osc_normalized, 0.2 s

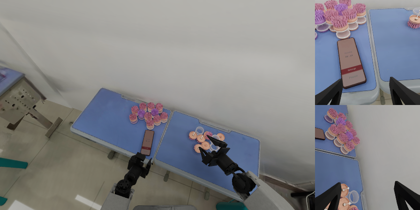R 416 -165 272, 83 47 -30, 52 -45 73, 70. L 393 123 117, 78 -39 -49, -45 -89 -1, 61. Base. Camera 161 61 972, 56 -1 -83, -1 -100 0

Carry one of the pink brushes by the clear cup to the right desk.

[0.000, 0.000, 0.000, 0.000, 0.000, 0.000, -0.58, 0.000, 0.000, 0.000, 0.000, 0.000, 0.000, -0.39, 0.061, -0.017, 0.017]
